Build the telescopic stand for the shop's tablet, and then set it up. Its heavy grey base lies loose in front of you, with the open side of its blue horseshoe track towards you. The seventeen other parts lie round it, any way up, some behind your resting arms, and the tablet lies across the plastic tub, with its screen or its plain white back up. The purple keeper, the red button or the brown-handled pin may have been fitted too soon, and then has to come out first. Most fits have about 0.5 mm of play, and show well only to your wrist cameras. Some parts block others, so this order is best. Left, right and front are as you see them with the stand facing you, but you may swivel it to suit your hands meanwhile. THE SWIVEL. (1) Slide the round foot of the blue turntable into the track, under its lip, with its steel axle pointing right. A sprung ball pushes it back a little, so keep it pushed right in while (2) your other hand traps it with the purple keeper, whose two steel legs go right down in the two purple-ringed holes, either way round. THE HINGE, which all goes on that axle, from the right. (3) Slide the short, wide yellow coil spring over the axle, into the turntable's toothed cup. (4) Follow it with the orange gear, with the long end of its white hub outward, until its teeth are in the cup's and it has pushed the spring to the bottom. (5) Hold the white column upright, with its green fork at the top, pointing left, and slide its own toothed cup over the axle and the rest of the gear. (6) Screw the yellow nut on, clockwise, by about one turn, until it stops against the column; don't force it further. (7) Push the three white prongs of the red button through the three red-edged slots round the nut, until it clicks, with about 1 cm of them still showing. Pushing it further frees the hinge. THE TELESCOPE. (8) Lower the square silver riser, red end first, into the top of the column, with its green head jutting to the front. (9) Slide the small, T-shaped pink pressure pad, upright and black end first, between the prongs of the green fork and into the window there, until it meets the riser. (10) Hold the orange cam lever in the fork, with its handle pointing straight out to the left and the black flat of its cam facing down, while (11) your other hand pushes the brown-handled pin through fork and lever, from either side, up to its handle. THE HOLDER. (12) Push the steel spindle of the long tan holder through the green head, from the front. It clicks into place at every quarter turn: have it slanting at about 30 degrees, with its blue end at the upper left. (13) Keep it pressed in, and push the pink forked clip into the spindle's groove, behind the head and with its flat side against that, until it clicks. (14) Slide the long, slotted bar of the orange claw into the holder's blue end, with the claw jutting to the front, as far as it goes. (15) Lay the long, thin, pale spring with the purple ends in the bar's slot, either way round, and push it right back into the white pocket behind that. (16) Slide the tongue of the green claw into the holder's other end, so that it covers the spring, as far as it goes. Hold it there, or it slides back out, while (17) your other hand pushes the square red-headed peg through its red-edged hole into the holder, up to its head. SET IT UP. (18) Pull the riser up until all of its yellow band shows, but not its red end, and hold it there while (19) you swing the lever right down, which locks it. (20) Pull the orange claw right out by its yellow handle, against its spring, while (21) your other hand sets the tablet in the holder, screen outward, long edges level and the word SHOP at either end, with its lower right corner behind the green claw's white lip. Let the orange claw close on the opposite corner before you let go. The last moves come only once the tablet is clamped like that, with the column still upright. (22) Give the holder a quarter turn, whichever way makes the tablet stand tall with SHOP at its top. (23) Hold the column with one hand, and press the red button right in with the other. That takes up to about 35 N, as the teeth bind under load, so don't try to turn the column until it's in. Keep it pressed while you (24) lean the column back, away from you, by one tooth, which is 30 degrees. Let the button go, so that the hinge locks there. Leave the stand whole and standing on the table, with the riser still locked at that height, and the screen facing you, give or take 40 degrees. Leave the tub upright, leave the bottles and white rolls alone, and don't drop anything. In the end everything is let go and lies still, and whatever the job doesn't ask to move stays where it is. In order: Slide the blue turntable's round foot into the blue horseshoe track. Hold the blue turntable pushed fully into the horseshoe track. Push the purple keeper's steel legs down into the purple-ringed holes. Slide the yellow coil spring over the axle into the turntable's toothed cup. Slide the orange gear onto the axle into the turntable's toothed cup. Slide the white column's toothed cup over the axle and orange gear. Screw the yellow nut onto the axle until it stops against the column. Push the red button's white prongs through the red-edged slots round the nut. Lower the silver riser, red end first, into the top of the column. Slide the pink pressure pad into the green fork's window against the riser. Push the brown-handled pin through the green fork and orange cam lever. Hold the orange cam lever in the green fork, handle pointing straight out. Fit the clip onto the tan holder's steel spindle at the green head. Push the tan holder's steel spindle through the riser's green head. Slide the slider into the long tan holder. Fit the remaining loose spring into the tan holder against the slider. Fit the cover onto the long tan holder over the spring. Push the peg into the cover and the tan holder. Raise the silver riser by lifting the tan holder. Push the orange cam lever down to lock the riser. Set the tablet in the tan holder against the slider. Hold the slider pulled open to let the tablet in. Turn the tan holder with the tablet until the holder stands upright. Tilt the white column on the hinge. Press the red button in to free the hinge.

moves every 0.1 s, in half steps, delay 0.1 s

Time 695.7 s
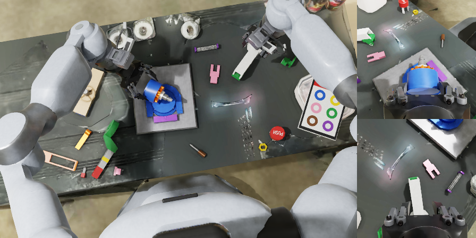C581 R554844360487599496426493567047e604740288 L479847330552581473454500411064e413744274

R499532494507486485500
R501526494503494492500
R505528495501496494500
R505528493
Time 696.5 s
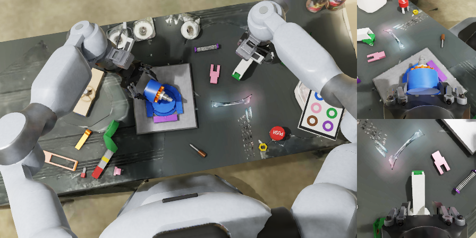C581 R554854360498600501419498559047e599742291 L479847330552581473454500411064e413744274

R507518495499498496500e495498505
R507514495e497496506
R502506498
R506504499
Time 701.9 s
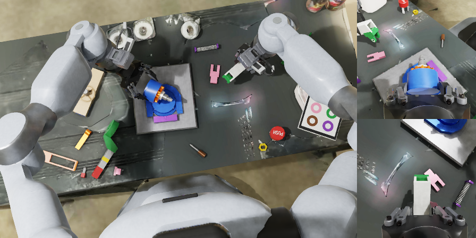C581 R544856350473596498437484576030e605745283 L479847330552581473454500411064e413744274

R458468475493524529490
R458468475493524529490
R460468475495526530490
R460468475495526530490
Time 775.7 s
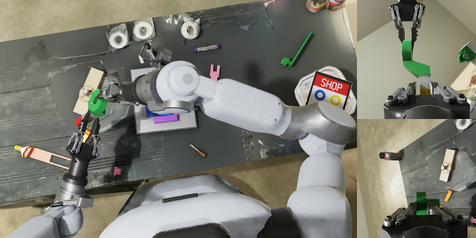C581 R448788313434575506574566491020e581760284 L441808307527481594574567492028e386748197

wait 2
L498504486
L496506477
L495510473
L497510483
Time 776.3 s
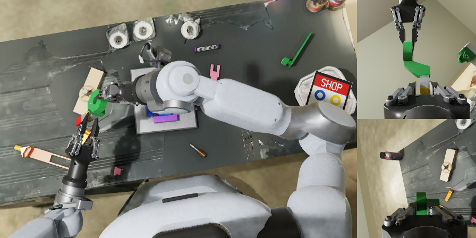C581 R447788313434574506574567491020e581759285 L440807305527480594574567493028e386748196

L496510485
L497508483
L497510479
L497510481
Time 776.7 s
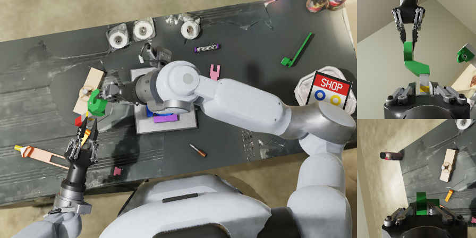C581 R447788313433574506574567491020e581759285 L439808302527481594574567493028e386747195

L495510481
L496508485e505500483
L500508490e507502485
L498504498
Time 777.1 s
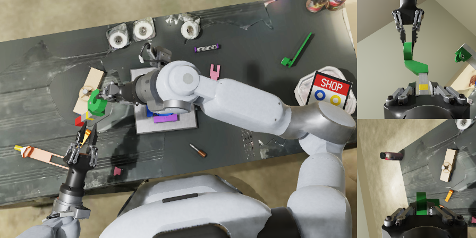C581 R447788313433574506574567491020e581759285 L439809300527481594574567492028e386747193

L500504498
L500504498
L500504498
L500504498
L500504498
L500504498
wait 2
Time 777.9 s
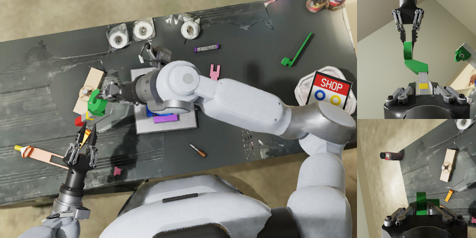C581 R447788313434574506574567491020e582759285 L439809300527481594574567492028e386747193

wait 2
R518500503500498500490
R533498508502496498490
R534492514504492499490
R522486514504488499490
R513480518509484497490
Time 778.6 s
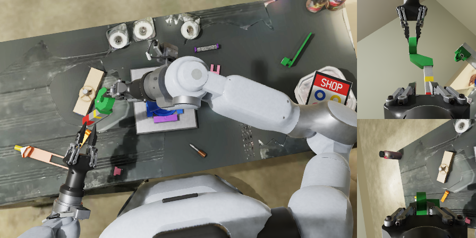C581 R453787314434575504575566496020e585757285 L439809300527481594574567492028e386747193

R508482522511478496490
R506478525513472496490
R505476529515470494490
R505472529515468493490
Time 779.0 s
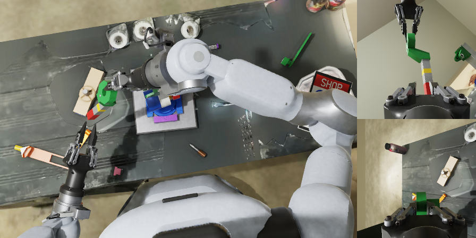C581 R454782318435576499575564516020e585751291 L439809300527481594574567492028e386747193

R501470529515466493490e492434558
R499470528515466494490e495418562
R502474533517466493490
R507476532517466493490
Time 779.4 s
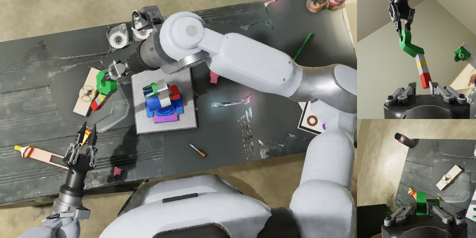C581 R453775322439578491569559542020e583734303 L439809300527481594574567492028e386747193

R518474538520466489490e490184571
R532480540520466487490e452194530
R538478541522466488490e426230495
R548476541524466488490e426294471
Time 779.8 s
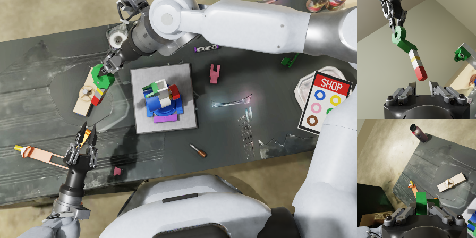C581 R454767325444582484554550568020e579681314 L439809300527481594574567492028e386747193

R547478532522468488490
R544484516520468491490
R541482507517468493490
R543486499517468495490e486448475
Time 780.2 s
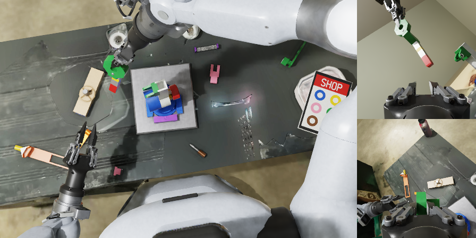C581 R462763328454587484537536586020e570655309 L439809300527481594574567492028e386747193

R539488495517466495490
R540494489517466493490
R539494488517466495490e484454473
R539494486515466494490e479446466
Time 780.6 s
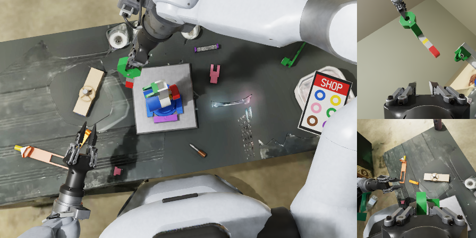C581 R470761325460590484514524596020e569647304 L439809300527481594574567492028e386747193

R544496489517466493490
R541496487517466495490
R539496484515466494490e495462471
R539496486515468494490e493462470
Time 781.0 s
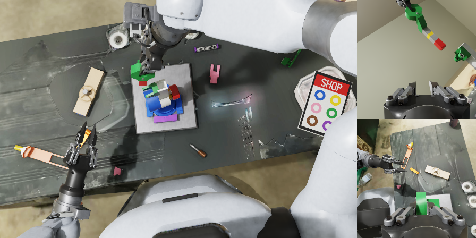C581 R477760323468594486492513599020e567640299 L439809300527481594574567492028e386747193

R541498487517468493490
R541502485513474496490
R535504484509480497490
R528506491507488497490
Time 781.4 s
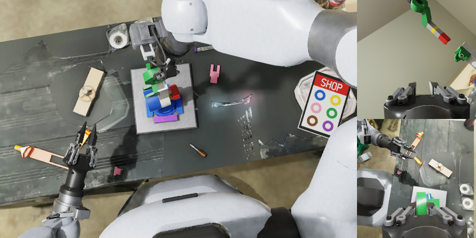C581 R486760319474596490470502595020e567634294 L439809300527481594574567492028e386747193

R515512496502494498490
R508516501
R506518503e510516514
R504516503e512516512
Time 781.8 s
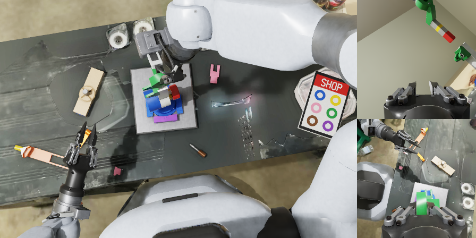C581 R487762318476596490467501594020e568634294 L439809300527481594574567492028e386747193

R502516502502500502490
R500516502
R502514500
R502510500
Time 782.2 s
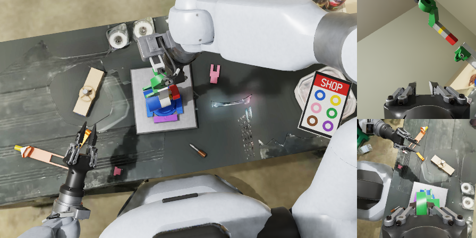C581 R488765318475596491467500594020e569636296 L439809300527481594574567492028e386747193

R502504502
R501502504
R501502504
R501502504
R501500504
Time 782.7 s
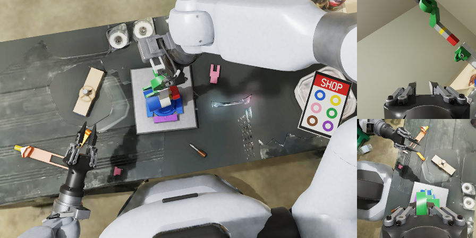C581 R488766318475596491467501594020e569637296 L439809300527481594574567492028e386747193

R501500504
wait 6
R500506500
R500512500
R500516498498500498490
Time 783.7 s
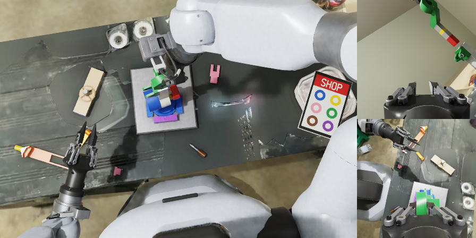C581 R488767318475596491467500594020e569637297 L439809300527481594574567492028e386747193

R500516498
R500512498
R500508498
R500510498e505510509
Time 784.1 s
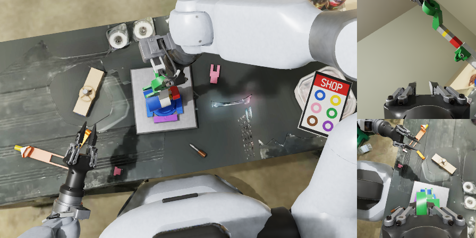C581 R488769318475596490467501594020e569639298 L439809300527481594574567492028e386747193

R500512498e505514509
R498512498
R498514500
R498508500
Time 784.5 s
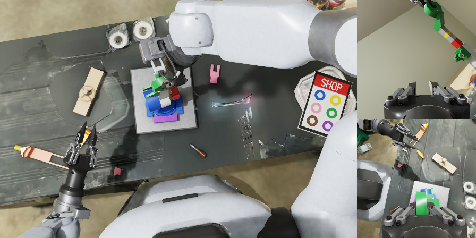C581 R488772318475596490467501594020e569640299 L439809300527481594574567492028e386747193

hold
hold
hold
R500522498 L496514477496502501518
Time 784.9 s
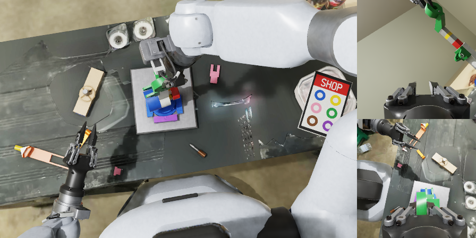C581 R488772318475596490467501594020e569642300 L439809300527481594574567492028e386747192

R500546498 L491528456491506505518
R502558498 L491538456480514511513
R502558498 L495538471473518514500
R502556498e503546529 L497532479471520513500
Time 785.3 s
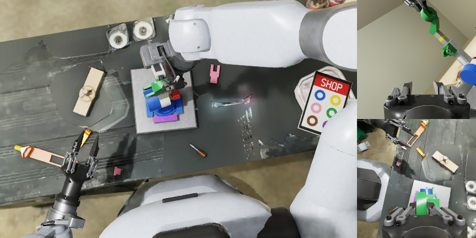C581 R488782318475596490467501594020e567647304 L437817293536496593568569477045e382740192

R502558498e505550529 L503534480471522513500
R500556498 L501532484473522516500
R500556498 L500532486473520516500
R500534498 L501532484471520513500
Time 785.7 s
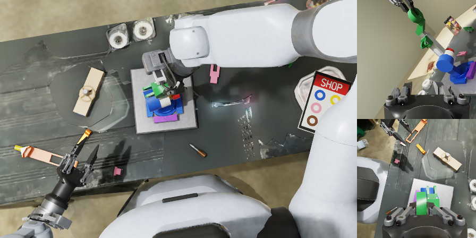C581 R488793318476596490467501594020e566654309 L438825288549520585555568452046e375730194

R502512498 L501532484471520513500
Re512508502 L500532488473520516500
Re512508502 L502534488471522515500
L502532488471522513500
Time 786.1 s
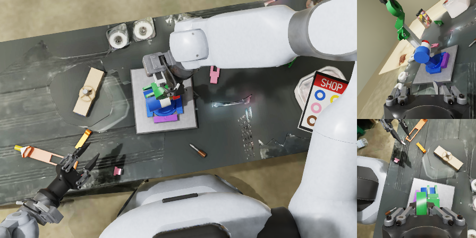C581 R488794318476596490467501594020e566657310 L438833284557540572542561433046e371722197

L498532489473520514500
L500534488473520516500
L500534490473520516500
L499532492473520514500
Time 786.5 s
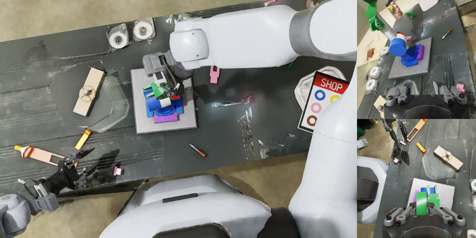C581 R488794318476596490467501594020e567657310 L438841280561560551524548415046e370719200

L499532494473520514500
L499532496473520514500
L499534496473520516500
L498536498473520516500
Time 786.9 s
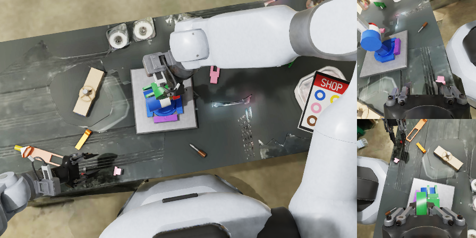C581 R488794318475596490467501594020e567657310 L438850275560577523503526404046e370723205

L500534498473520514500
L499536496473520514500
L499536496475518514500
L500522502486510510500
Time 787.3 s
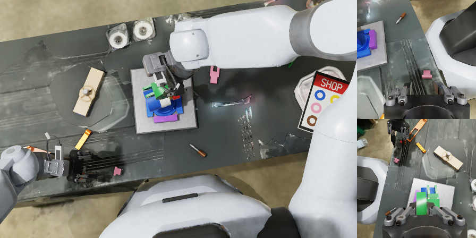C581 R488794318475596490467501594020e567657310 L439857273554584501488508401046e373730211

L502518502495504505500
L501520496495502503500
L505520497
L504516501498502502500
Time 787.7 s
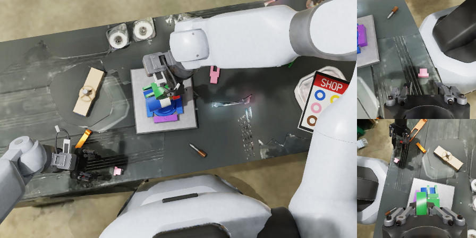C581 R488794318475596490467501594020e567657310 L440861272551586494485503401046e375735215

L502514498
L504514499498502502500
L502514498
L502512500498502502500
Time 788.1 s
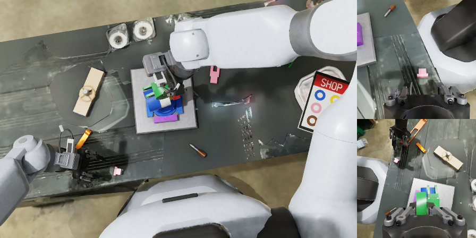C581 R488794318475596490467501594020e567657310 L441864272551586492483501401046e376737216

L498508500
L498502502e505508495
hold
hold
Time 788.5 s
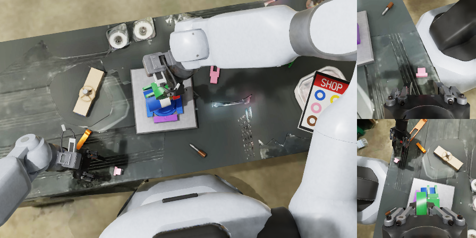C581 R488794318475596490467501594020e567657310 L441865271550586491482500402046e377738216

hold
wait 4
R500502500500502500514
R500502500500502500510
R500500498500500500508
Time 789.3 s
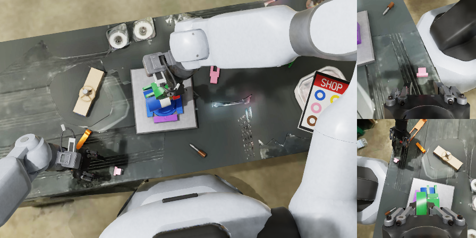C581 R488795318476597491467501595028e567657310 L441865272550586491482500402046e377739216

hold
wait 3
R504484503
R508468503
R509460506
